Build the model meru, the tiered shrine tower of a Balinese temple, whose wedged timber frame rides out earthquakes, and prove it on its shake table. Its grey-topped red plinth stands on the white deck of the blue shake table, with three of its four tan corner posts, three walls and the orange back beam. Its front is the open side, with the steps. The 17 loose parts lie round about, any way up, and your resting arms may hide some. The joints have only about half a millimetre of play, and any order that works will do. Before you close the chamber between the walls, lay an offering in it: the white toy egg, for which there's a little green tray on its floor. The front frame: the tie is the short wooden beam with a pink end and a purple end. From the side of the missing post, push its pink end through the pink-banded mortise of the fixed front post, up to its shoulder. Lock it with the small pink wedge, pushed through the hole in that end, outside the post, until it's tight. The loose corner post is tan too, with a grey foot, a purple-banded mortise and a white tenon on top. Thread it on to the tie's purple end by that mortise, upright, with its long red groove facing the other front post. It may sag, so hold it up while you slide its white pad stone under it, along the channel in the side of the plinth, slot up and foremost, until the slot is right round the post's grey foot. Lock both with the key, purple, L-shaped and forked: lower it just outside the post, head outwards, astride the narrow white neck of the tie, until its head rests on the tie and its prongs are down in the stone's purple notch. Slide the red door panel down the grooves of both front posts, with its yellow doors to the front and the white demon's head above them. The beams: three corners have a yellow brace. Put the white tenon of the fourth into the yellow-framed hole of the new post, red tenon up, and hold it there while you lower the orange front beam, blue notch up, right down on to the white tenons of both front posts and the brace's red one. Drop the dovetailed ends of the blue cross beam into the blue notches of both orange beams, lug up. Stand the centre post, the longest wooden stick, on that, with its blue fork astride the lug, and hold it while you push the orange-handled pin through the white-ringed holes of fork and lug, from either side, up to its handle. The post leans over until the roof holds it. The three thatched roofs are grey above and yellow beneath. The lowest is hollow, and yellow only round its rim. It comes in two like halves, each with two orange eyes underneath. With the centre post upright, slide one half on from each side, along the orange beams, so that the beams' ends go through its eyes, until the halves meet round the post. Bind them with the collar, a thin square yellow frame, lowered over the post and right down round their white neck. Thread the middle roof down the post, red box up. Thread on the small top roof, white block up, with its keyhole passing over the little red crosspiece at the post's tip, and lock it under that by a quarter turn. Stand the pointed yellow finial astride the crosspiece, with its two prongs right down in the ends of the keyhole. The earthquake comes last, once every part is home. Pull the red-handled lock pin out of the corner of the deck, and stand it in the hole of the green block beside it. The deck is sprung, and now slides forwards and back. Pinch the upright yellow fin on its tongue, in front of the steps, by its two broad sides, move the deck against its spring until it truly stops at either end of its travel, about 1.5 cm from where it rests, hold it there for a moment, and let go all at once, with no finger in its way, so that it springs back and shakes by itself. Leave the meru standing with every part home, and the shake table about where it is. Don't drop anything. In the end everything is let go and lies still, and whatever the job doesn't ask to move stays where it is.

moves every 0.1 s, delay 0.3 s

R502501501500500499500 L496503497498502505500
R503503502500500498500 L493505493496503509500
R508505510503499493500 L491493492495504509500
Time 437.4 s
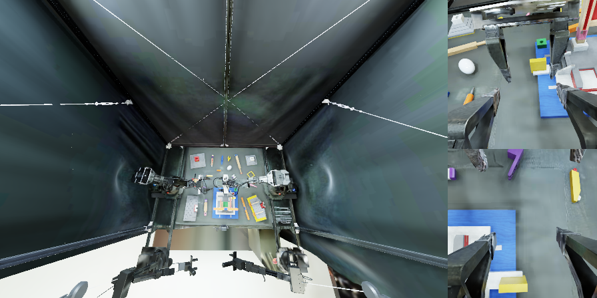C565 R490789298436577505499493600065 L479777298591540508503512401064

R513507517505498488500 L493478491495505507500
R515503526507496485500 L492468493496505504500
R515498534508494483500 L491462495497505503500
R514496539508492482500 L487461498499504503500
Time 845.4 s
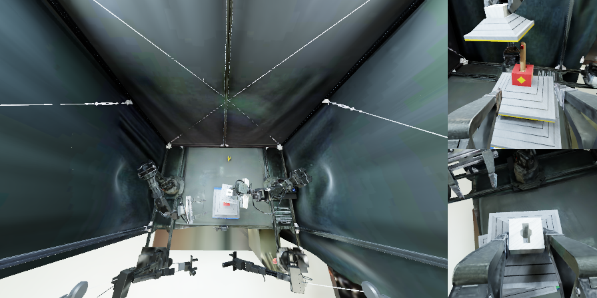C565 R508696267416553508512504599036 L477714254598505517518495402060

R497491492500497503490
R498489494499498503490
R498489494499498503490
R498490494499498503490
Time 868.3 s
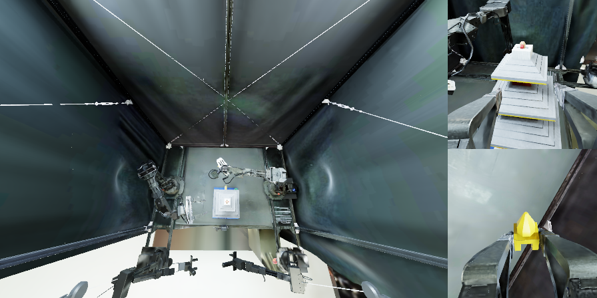C565 R494755332465582546459443571026 L477714254598505517518495402060

R504439448488512531490
R508439449486511531490
R512442452484509530490
R514444453482508529490
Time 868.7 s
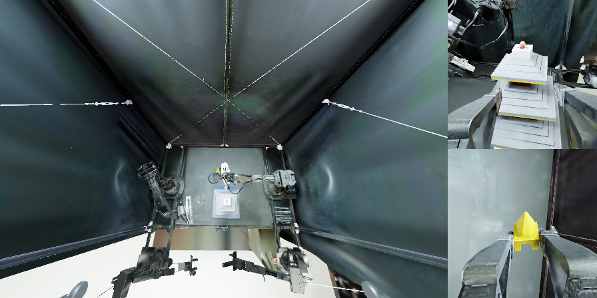C565 R493734314446571545496444583026 L477714254598505517518495402060

R516444455480507529490
R518445454479505529490
R515451447481497528490
R511456440484490527490
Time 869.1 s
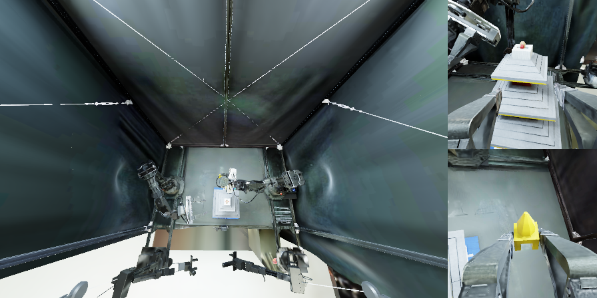C565 R497714297428558538525470592026 L477714254598505517518495402060

R509473434491483523490
R508488431497479519490
R509503443502481513490
R511511457504485508490
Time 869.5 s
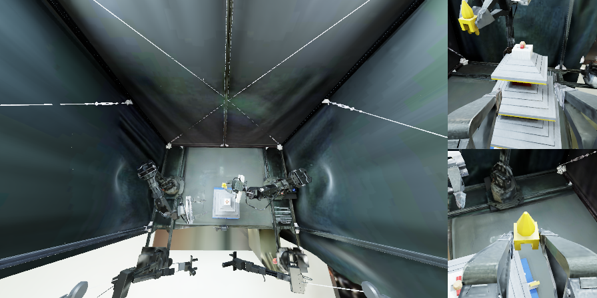C565 R502698277410538521523501597026 L477714254598505517518495402060

R507510477503492504490
R503506489502496501490
R500504496
R500503497
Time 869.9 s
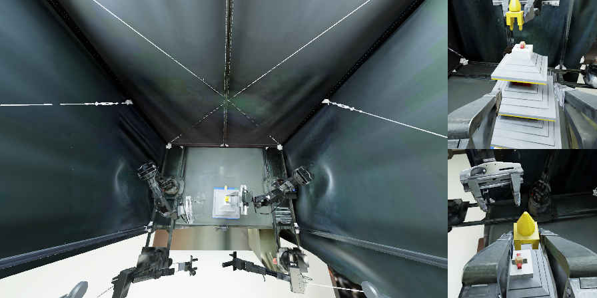C565 R505699261404526504505502600026 L477714254598505517518495402060

R500503497
R500503498
R500503498
R500501498
hold
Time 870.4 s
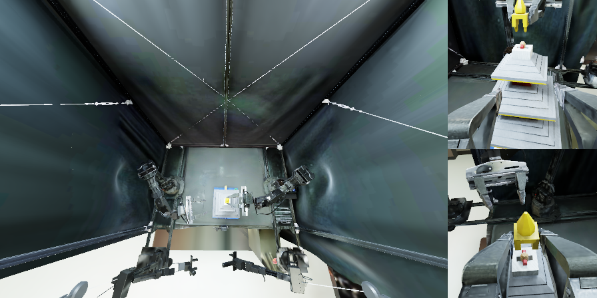C565 R505699261404526504504501600026 L477714254598505517518495402060

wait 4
R500502500
R500505499
R500506499
R500507500
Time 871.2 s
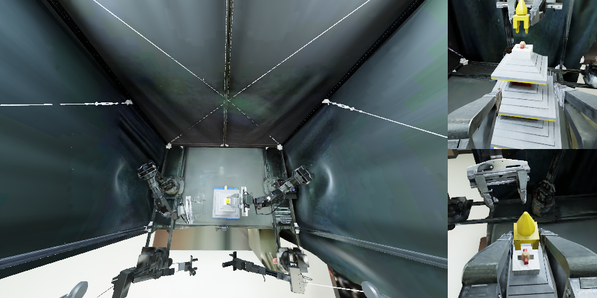C565 R505700260404526503504500600026 L477714254598505517518495402060

R501507500
R501503501
hold
hold
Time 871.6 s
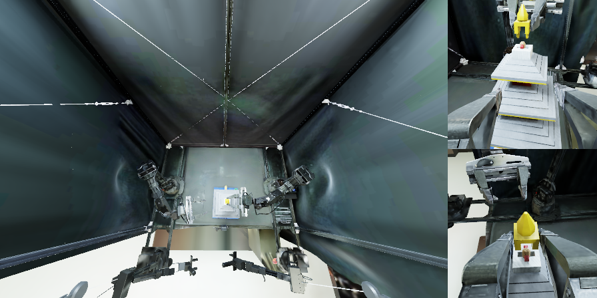C565 R505703260404527503503499600026 L477714254598505517518495402060

hold
hold
hold
hold
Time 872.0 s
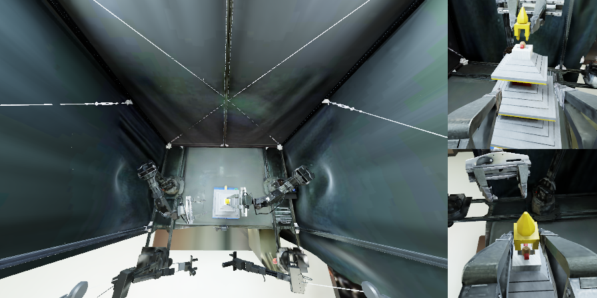C565 R506703260404527503503500600026 L477714254598505517518495402060

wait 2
R500501501
R499501500
R499503500
R499506500
R500505500
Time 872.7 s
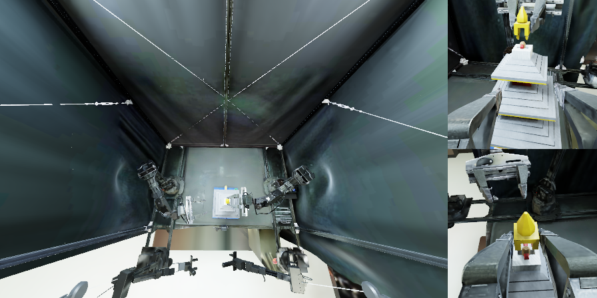C565 R506703260404526503504500600026 L477714254598505517518495402060

R500506499
R500506500
R500505500
R500504500
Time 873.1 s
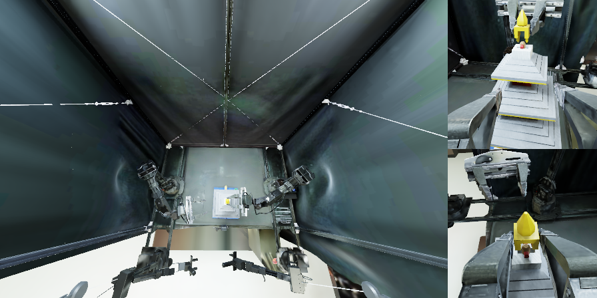C565 R506705260404527503504501600026 L477714254598505517518495402060

R500505500
R499505500
R500505500
R500506501
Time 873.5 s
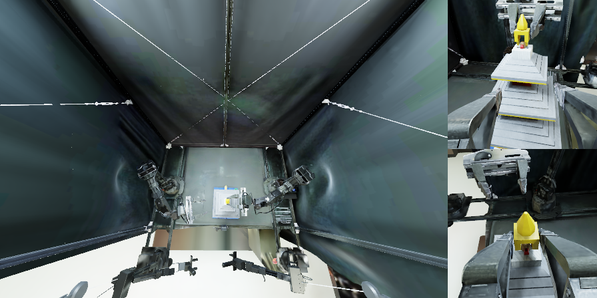C565 R506706260404527503504501600026 L477714254598505517518495402060

R500505501
R499503501
R499503500
R499502500
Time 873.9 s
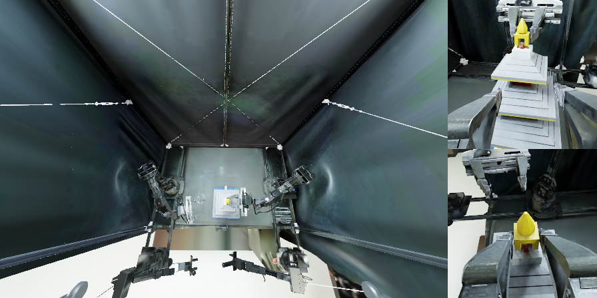C565 R506708260404526503503501600026 L477714254598505517518495402060

R499502500
R499502500
R499502501
hold
hold
hold
R500502500
R500502500
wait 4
R499502499
R499502498
R499503499
R499505500
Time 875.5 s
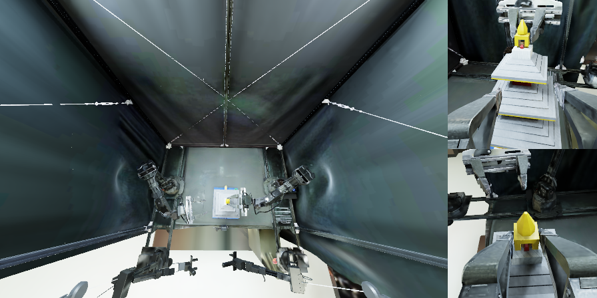C565 R506708260404526503503500600026 L477714254598505517518495402060

R499504501
hold
hold
hold
R500500500500501500519
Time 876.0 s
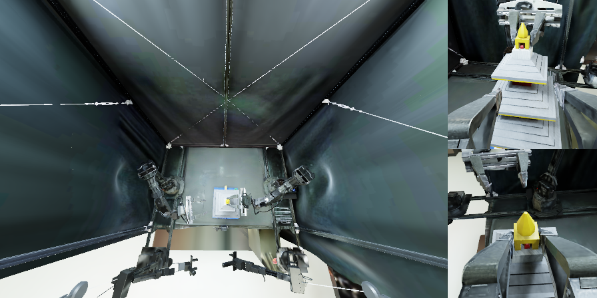C565 R506710260404527503503500600026 L477714254598505517518495402060

R500500501500501500519
R500500500500500500513
hold
hold
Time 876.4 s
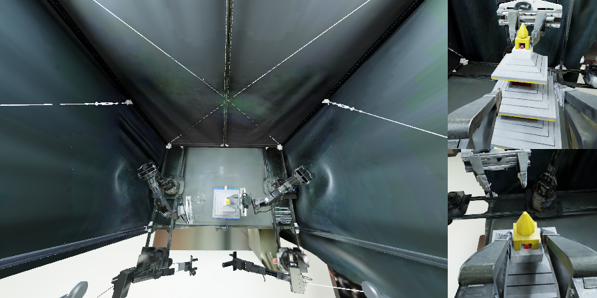C565 R506710260404527504504500600041 L477714254598505517518495402060

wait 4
R502499499
R504499499500501500500
R510498499
R517496498501501499500
R522491498499499501500
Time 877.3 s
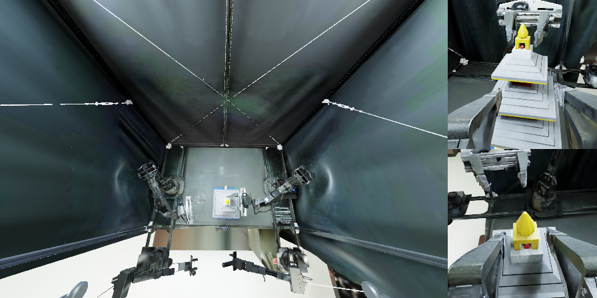C565 R506710260404527504504500600042 L477714254598505517518495402060

R524487500498499502500
R519480507495499505463
R514475511492498506463
R510468518489498509476
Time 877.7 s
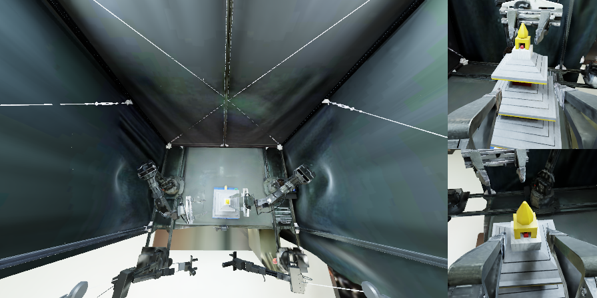C565 R511709260404527504505500600042 L477714254598505517518495402060

R507465526487500510495
R510458531485500513500
R513452532483500514500
R514455532489499515500
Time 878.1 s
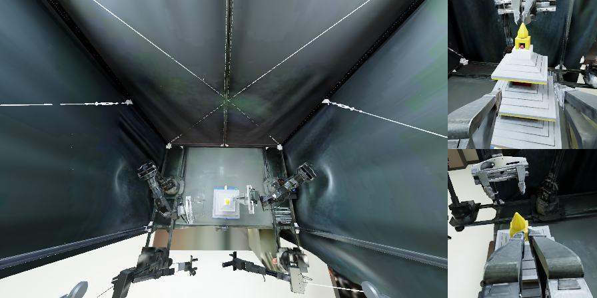C565 R515699265402518499502512599001 L477714254598505517518495402060

R513459533494500515500
R497488531509501510500
R483516528520502504500
R471544527528502497500
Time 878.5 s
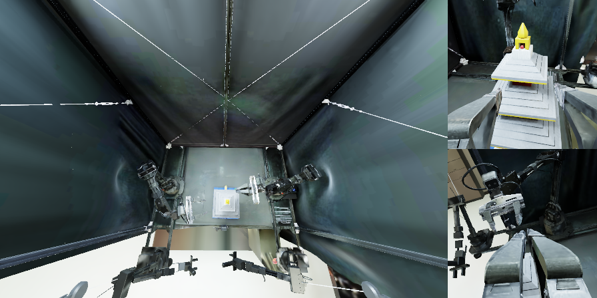C565 R519683276400501497498527596001 L477714254598505517518495402060

R466558527531501492500
R470565529530501490500
R475565529526500489500
R481561527523498490500
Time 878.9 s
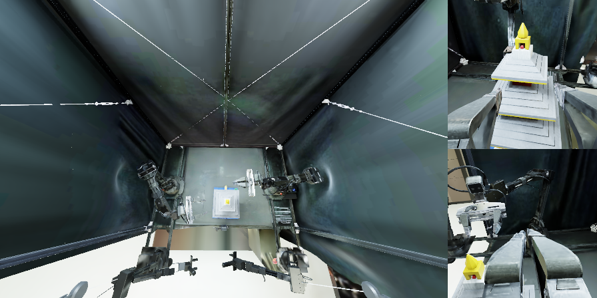C565 R511693286400500499499495600001 L477714254598505517518495402060

R486559525520498490500
R491553524517497490500
R494550523515497491500
R497548522514496491500
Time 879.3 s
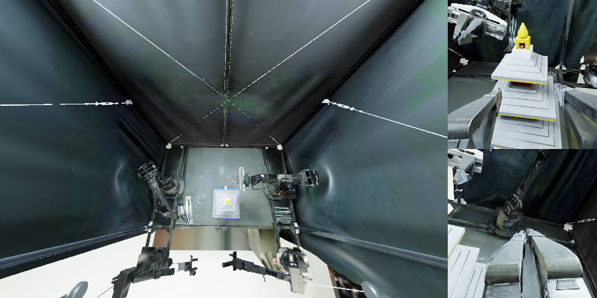C565 R504714296401511499495465593001 L477714254598505517518495402060

R500548522513496491500
R504550521513494491500
R506551520512492491500
R507554512512487492500
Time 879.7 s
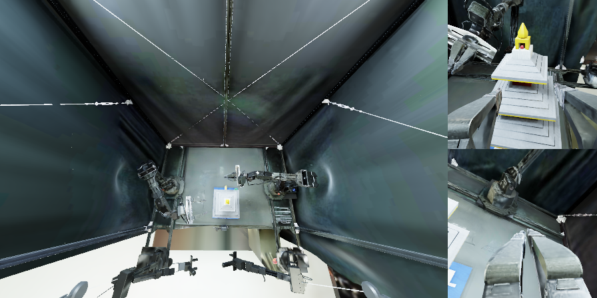C565 R502731303403522498486448584001 L477714254598505517518495402060

R507556503513483493500
R508557490513476494500
R508556482512472495500
R512553477509471496500
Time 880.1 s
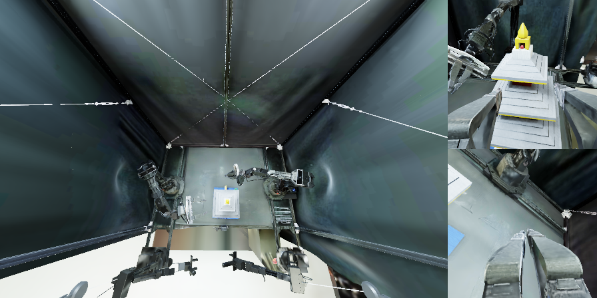C565 R504749308406533488468435569001 L477714254598505517518495402060

R516551477506471497500
R521545478503472499500
R524539479501474500500
R527533479498475502500
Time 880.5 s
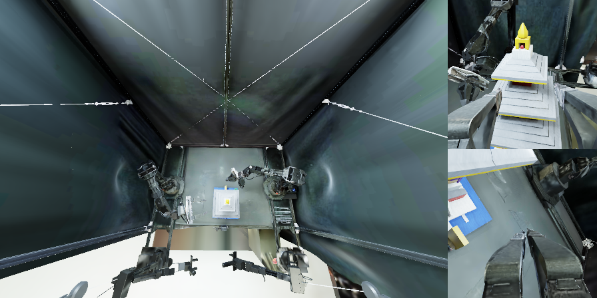C565 R508768300417540461445428541001 L477714254598505517518495402060

R530530478496476503500
R528527481495480502500
R524524482496484501500
R513520483497491499500
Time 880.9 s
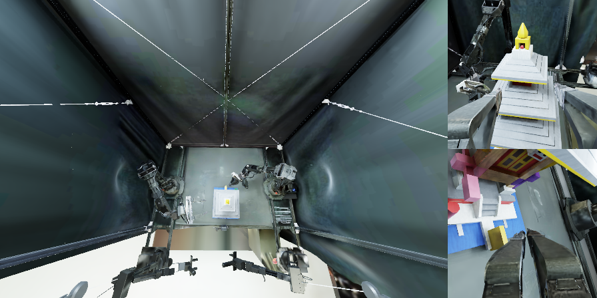C565 R516781292434539436437425520001 L477714254598505517518495402060

R504515483497496499500
R498510485498499499500
R495506486
R497503491
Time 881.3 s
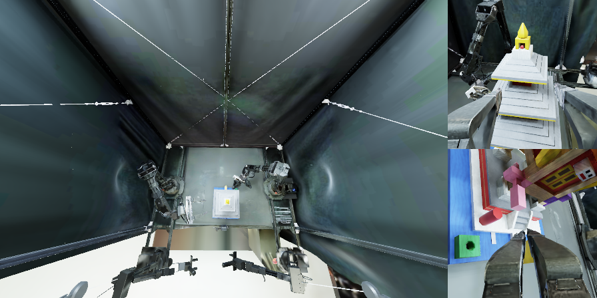C565 R522788288443537426436424512001 L477714254598505517518495402060

R498501495
R499499498
R499498497
R499499498
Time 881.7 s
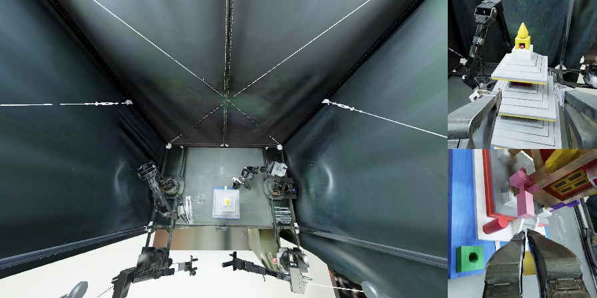C565 R521790285444537426435425512001 L477714254598505517518495402060

R499499498
R500499498
R501499498
hold
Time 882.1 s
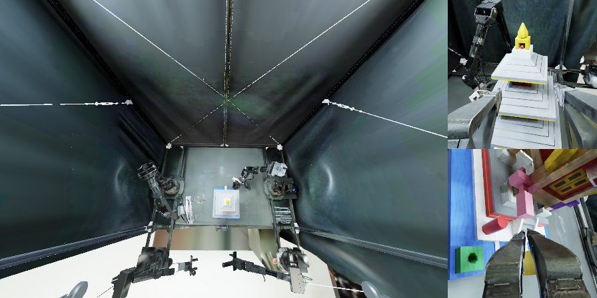C565 R520790284444536426435425513001 L477714254598505517518495402060

hold
hold
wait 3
R499499498
R499499495
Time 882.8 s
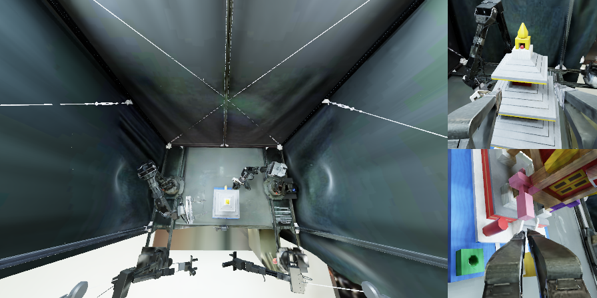C565 R520790284444536426435425513001 L477714254598505517518495402060

R499499494
R499499494
R499498494
R499497493
R499497494
R499497495
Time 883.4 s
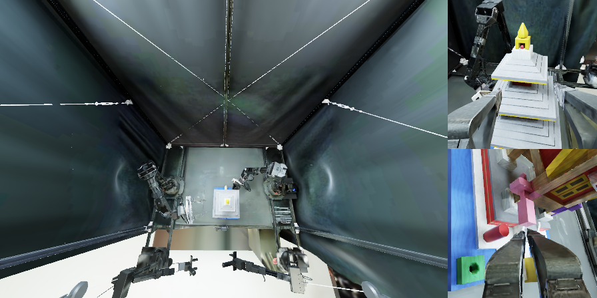C565 R520790281444536426434426514001 L477714254598505517518495402060

R500497495
R500498495
R500498495
R500498495
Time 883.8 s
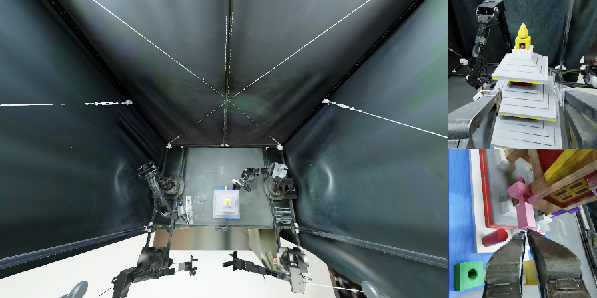C565 R520790281443536426435426514001 L477714254598505517518495402060

R500498496
R500498495
R500499496
R500499496
R500499496
R501499496
R501498502499499501500
R501498508
R504498516498500501500
R506498524
R509497529496504497540
R510498533494508493540
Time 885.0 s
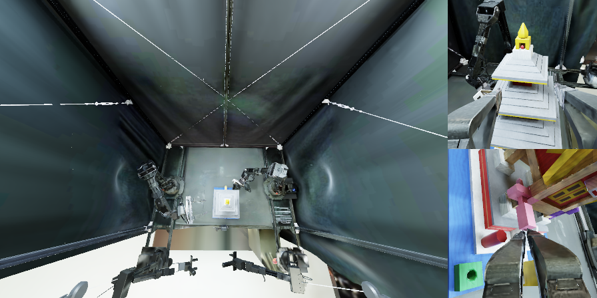C565 R521789281444535425435425514001 L477714254598505517518495402060

R511498529487514488528
R512499524482518484509
R512503515477520481500
R510505510475520479500
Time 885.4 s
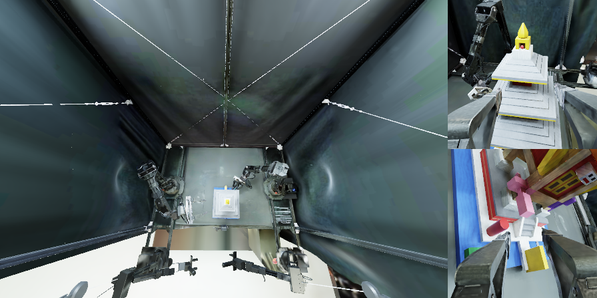C565 R524787287442533425430432524040 L477714254598505517518495402060

R509510503474517478500
R509516498473515476500
R509520497475512478500
R509522497479511480500
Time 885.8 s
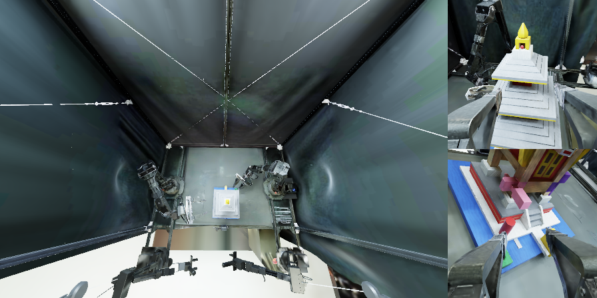C565 R528788288435528429425464555041 L477714254598505517518495402060

R506516499487507487500
R504509502494504494500
R503506504498502498500
R502505505
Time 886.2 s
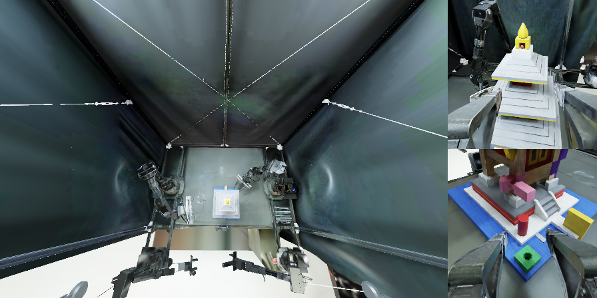C565 R530793286433526430427497569041 L477714254598505517518495402060

R502505505
R502504505
R502504505
R501502505
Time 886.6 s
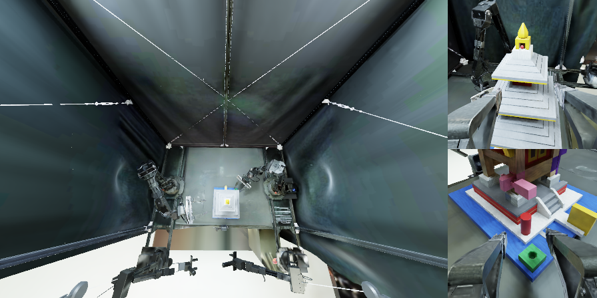C565 R530794286433526430428499569041 L477714254598505517518495402060

R500501504
hold
hold
hold
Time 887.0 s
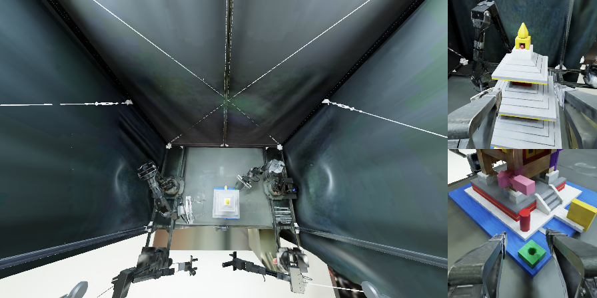C565 R530795287432526431428500570041 L477714254598505517518495402060

R499501499
R499503497
R497504496
R495505496
R494505493
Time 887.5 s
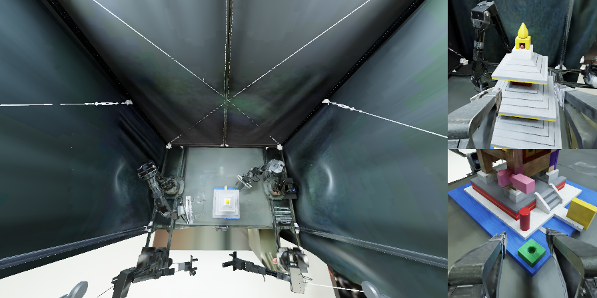C565 R530795287432526431428500570041 L477714254598505517518495402060

R493505491
R491503491
R491503491
R489502492
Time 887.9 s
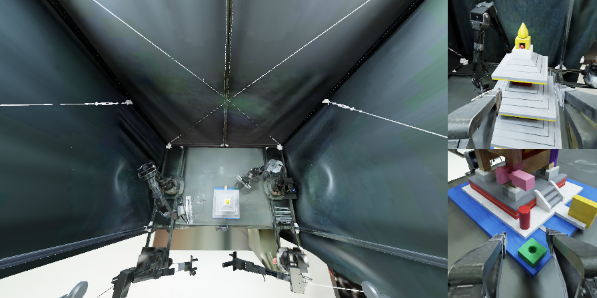C565 R529797286432526431429501570041 L477714254598505517518495402060

R489501493
R491500494
R492501495
R491501494
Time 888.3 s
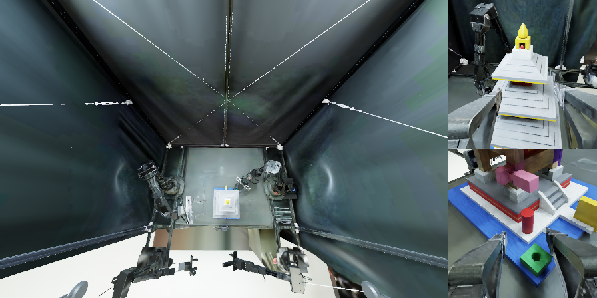C565 R527798283432526431429501570041 L477714254598505517518495402060

R491500495
R492500496
R491499497
R493499498
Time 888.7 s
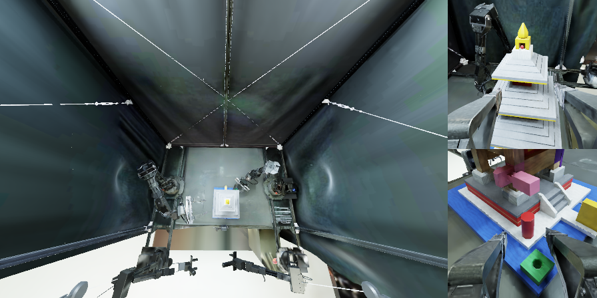C565 R526799281432526431429501570041 L477714254598505517518495402060

R494499498
R495499499
R496499498
R496498499
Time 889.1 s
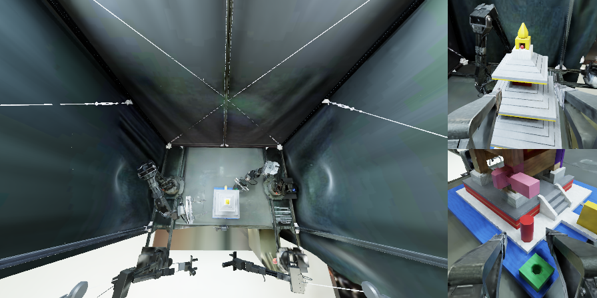C565 R525799281432526431429501570041 L477714254598505517518495402060

R496498499
R497498499501500500464
R498499499500500500464
R499499499500500500477
R499498500500500501493
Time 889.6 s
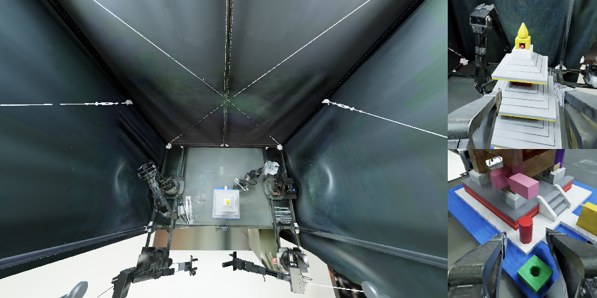C565 R524799281433527431429500570028 L477714254598505517518495402060

R499498500500500501493
R499498500500500500493
R499498500
hold
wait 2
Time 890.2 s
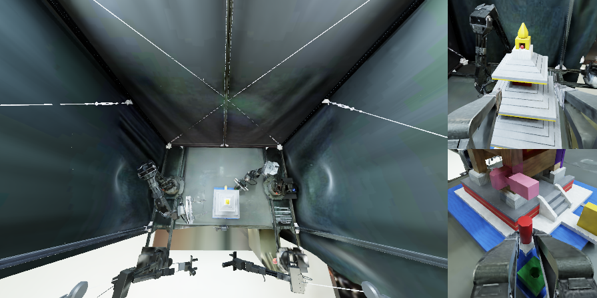C565 R524800281433527431429501570013 L477714254598505517518495402060

R499498500
hold
hold
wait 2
R500497500
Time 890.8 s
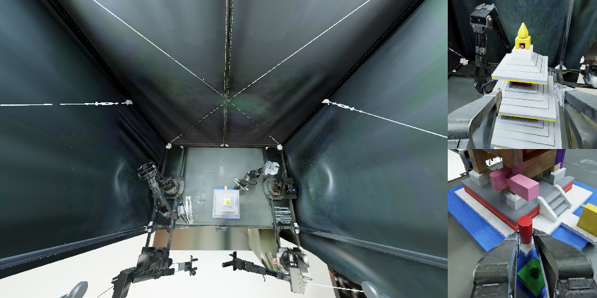C565 R524799281433527431429501570013 L477714254598505517518495402060

R500493500499500500490
R501488500498500503490
R502484500498499506490
R503485502498500507490
R505491505499502505490
R509496511499503500490
